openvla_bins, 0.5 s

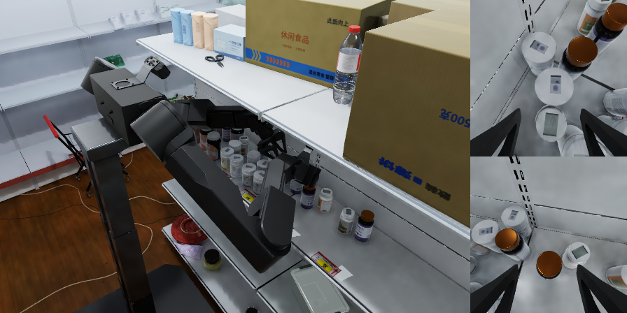R 243 61 1186, 51 21 83, 74 39 -55, 65. L 174 -4 1352, 56 81 19, -46 49 -74, 66. Camera 870, 0 -83 -56

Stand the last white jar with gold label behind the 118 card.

136 132 121 130 130 129 168 136 136 126 128 131 132 167
